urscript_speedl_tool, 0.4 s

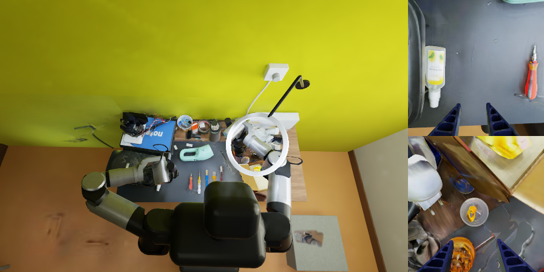R 265 1190 339, 38 90 -23, -50 -1 -87, 47. L -186 1157 202, 0 99 14, 100 0 -2, 29. Camera 1308, 1 93 36, 100 -1 0

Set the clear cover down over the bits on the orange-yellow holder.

speedl(in_tool([0.009, 0.001, 0.003, -0.01, 0.04, 0.03]), a=5) # right
rq_move(142) # right
speedl(in_tool([0.000, 0.000, 0.000, 0.00, 0.00, 0.00]), a=5) # left
rq_move(183) # left
